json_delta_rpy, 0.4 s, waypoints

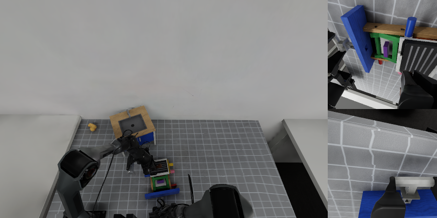R 57 -29 43, 25 7 -96, -17 99 3, 55. L 240 24 102, -16 -53 -84, 97 7 -23, 8. Camera -78 -27 965, 63 1 -78, 1 -100 0

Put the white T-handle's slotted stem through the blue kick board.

{"right": {"position": {"x": 1.8, "y": 1.2, "z": -2.3}, "rotation": {"roll": -1.4, "pitch": -0.7, "yaw": -0.5}, "grip": 0.15}, "left": {"position": {"x": -0.1, "y": 0.2, "z": 0.1}, "grip": 0.00}}
